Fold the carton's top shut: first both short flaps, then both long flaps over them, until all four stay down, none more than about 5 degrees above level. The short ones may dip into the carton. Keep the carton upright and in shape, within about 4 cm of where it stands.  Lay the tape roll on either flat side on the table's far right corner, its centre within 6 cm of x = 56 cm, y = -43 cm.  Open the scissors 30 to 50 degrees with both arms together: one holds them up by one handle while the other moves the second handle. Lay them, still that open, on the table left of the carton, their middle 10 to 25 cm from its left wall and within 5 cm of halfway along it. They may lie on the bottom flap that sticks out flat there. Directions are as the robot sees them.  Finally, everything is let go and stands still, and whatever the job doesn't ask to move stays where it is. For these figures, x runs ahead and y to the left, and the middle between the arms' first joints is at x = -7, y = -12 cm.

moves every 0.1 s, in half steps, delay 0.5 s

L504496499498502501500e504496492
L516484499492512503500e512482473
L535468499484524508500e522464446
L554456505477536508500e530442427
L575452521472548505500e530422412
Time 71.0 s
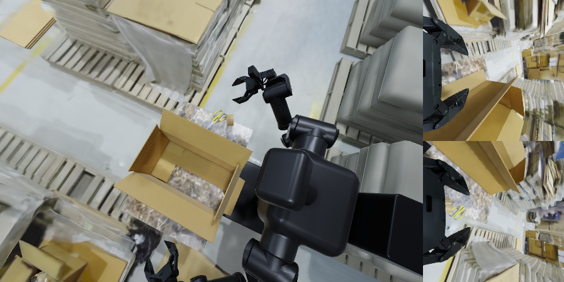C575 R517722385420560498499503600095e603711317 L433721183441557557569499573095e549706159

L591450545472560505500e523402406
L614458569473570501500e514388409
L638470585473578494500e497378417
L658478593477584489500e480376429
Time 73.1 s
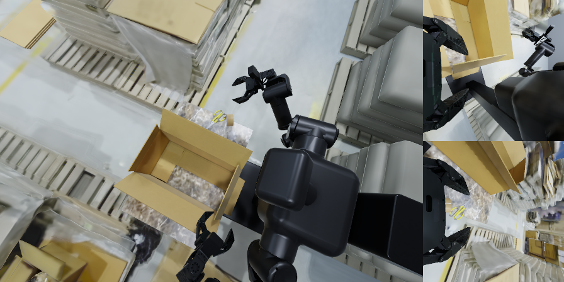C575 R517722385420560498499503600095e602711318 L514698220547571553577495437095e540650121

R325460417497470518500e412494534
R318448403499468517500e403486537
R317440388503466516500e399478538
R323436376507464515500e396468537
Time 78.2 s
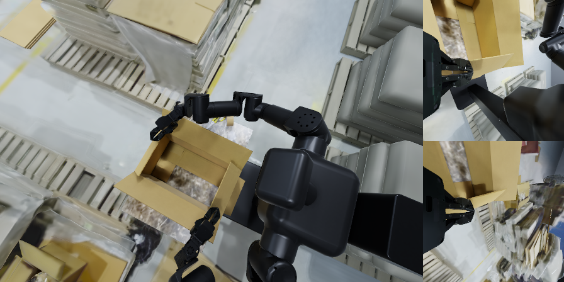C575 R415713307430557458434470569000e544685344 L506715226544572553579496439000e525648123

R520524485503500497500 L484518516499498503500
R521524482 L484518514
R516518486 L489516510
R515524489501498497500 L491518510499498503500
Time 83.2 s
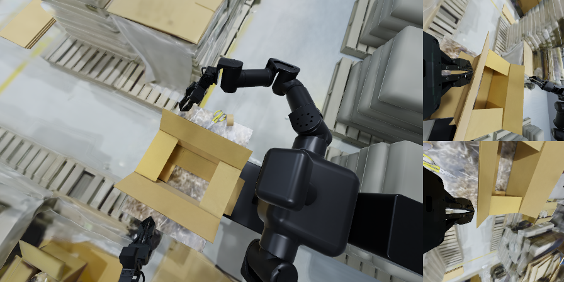C575 R452704347440574470421453539000e576667370 L431703215496568574599510495000e509644129

R500532487 L508532510
R500532487 L508532510
R499526490 L507526508
R497518484 L509518514
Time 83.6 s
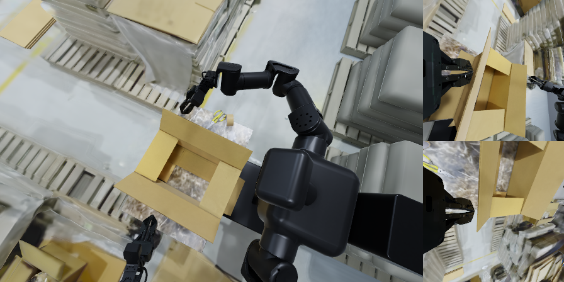C575 R452709346440574470421453539000e576669370 L431708216496568573599510495000e508644129

R492510475 L511514521
R490508470 L513512527
R487504468 L515512527
R490500476 L513510521
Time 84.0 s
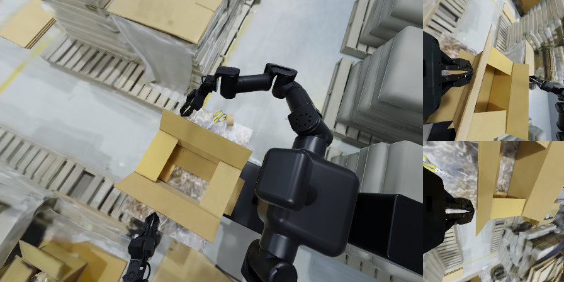C575 R452715344440574470421453539000e576671369 L432713218496568573599510495000e507644130

R489498474 L513508521502500499500
R487498473 L513508525
R487500466499498503500 L515508527
R487500466 L516506528
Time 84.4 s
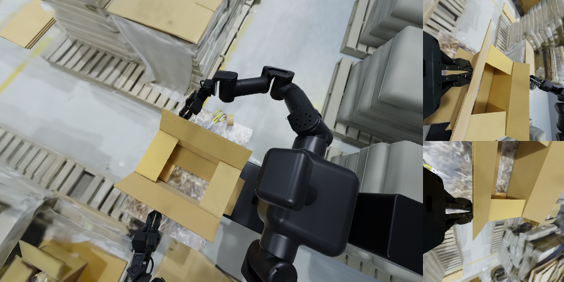C575 R450717340441575470421454540000e574673367 L433715222496568573599511496000e505644131

R491500473 L512506523
R489498472 L514506523
R488498470 L515506525
R487500466 L516506528501502497500
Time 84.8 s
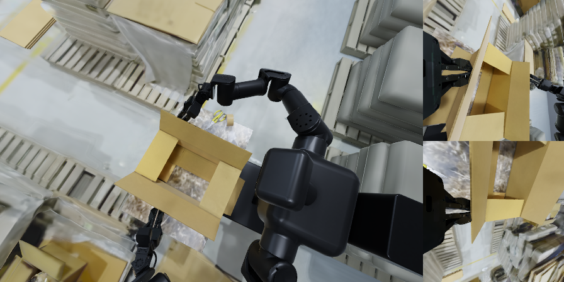C575 R448718336441575470421453540000e571674366 L435716227495567574599511496000e505644131

R487500468 L516506528
R489498472 L512508523
R489498472 L512508523
R487500468 L515510525
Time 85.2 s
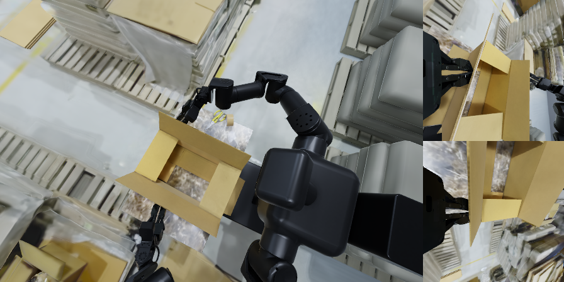C575 R446718331440574469421453540000e568676364 L437717232495567574599511496000e503643132

R489502466 L515510527
R489502466 L515510527
R490500472 L514508523501502497500
R490502472 L514508523
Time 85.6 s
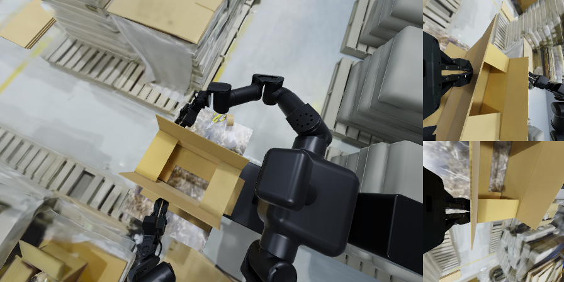C575 R444719326440574469421453540000e565678363 L439717237496567575599510496000e501643134

R488502470 L512510523
R489504468 L513512527
R487504468 L513512527
R489504474 L513510521501502497500
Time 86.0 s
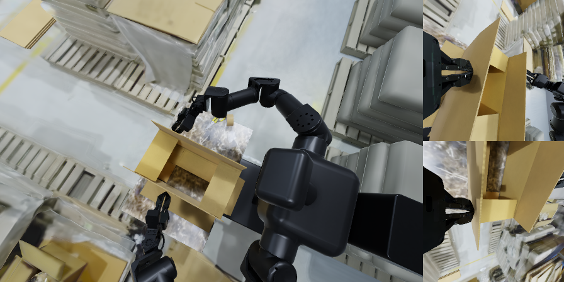C575 R442719321440574469421453540000e562679360 L441718242497566575599510495000e498642135

R492508475 L513514519
R490512476 L510518522
R490514472 L512518523
R490512472 L512518523
